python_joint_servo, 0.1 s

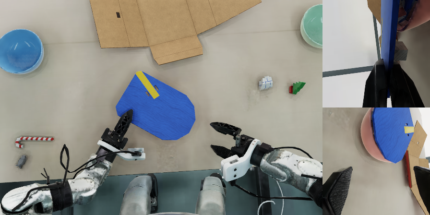R joints -58 -102 91 -24 4 -30 -8, 225 -127 93, 47 74 -48, 64 8 76, 72. L joints -44 72 -87 -34 25 41 32, 295 83 79, 85 -52 -9, -4 12 -99, 4. Camera 140 12 826, 22 -1 -98, -5 -100 0
right.servo_j([-1.012, -1.784, 1.597, -0.420, 0.066, -0.526, -0.131])
right.gripper.move(0.072)
left.servo_j([-0.774, 1.262, -1.523, -0.588, 0.442, 0.722, 0.559])
left.gripper.move(0.004)

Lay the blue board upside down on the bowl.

left.servo_j([-0.768, 1.239, -1.528, -0.579, 0.455, 0.740, 0.561])
left.gripper.move(0.000)
